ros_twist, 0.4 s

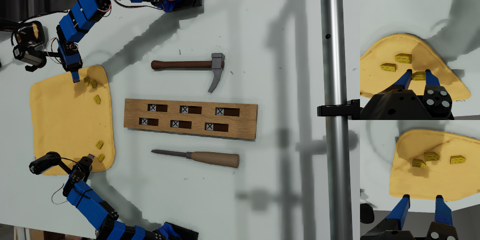R 298 -132 106, 57 34 -75, -48 88 3, 36. L 296 136 41, 41 -26 -88, 49 87 -3, 25. Camera -273 -21 699, 38 2 -93, -92 -3 -38

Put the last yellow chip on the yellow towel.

right_twist: {linear: {x: 0.000, y: 0.000, z: 0.000}, angular: {x: 0.00, y: 0.00, z: 0.00}}
right_gripper: {position: 0.037}
left_twist: {linear: {x: -0.003, y: 0.001, z: -0.028}, angular: {x: 0.01, y: 0.01, z: 0.00}}
left_gripper: {position: 0.000}
